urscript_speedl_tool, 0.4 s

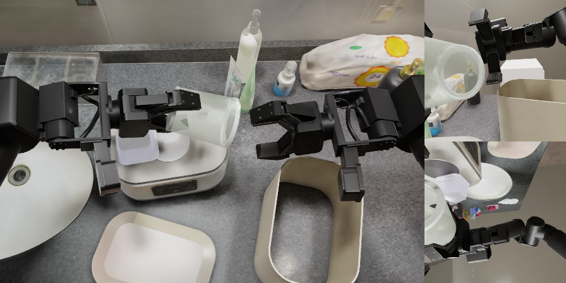R 80 582 258, -97 21 -8, -22 -97 9, 107. L -12 583 304, 96 23 17, -24 97 4, 77. Camera 854, 4 92 39, 100 -4 0

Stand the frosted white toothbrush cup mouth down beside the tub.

speedl(in_tool([0.087, -0.054, -0.013, 1.06, 0.49, 0.37]), a=5) # right
rq_move(52) # right
speedl(in_tool([-0.010, 0.023, 0.009, -0.93, 0.08, 0.40]), a=5) # left
rq_move(169) # left
